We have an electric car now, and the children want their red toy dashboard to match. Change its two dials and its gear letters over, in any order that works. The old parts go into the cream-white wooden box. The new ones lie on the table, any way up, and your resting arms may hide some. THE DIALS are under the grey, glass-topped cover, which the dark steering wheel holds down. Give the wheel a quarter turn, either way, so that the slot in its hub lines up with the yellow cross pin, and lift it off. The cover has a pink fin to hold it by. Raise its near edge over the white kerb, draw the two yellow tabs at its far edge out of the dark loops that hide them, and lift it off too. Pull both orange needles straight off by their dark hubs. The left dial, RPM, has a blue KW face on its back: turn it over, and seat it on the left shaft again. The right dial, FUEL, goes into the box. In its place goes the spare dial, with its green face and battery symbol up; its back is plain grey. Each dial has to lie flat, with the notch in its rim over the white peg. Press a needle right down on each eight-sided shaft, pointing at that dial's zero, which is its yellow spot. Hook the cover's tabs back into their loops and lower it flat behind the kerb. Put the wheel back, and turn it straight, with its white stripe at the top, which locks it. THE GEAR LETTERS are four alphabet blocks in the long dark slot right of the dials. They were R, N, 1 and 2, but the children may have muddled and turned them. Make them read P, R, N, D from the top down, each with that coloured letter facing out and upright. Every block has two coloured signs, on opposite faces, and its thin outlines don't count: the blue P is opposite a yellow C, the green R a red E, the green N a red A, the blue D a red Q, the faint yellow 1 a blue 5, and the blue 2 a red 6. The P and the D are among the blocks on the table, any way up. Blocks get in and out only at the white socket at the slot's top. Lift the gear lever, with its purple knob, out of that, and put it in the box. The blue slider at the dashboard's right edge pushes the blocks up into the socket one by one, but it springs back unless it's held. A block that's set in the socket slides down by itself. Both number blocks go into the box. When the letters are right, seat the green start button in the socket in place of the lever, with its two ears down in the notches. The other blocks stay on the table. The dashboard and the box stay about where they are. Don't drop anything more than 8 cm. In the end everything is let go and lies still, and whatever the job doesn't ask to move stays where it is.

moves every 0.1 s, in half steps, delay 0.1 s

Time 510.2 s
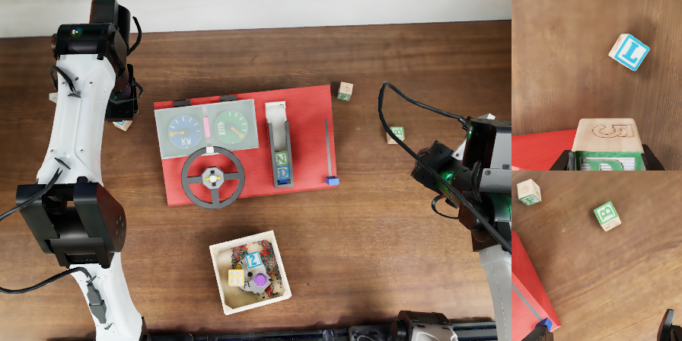C570 R579666317505580560588525460050 L440679349480597513492485599029

L559400502523540519490
L548406502521532515490
L558408498519536516490
L564414498520540518490
L549418497519532516490
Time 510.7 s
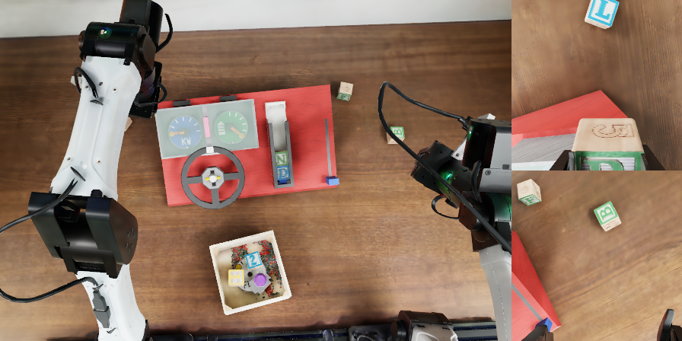C570 R579666317505580560588525460050 L451673350479595521515482597029

L558414494521536515490
L563416490520538518490
L547426489517530515490
L557430486516534517490
L561430486518538517490
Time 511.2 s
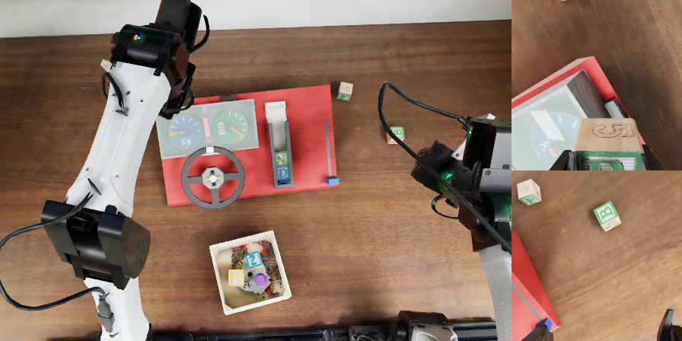C570 R579666317505580560588525460050 L464668350479593530539479590029

L547432487517530515490
L557430481517536515490
L562430481520538518490
L547434483519530514490
L556436477517534515490
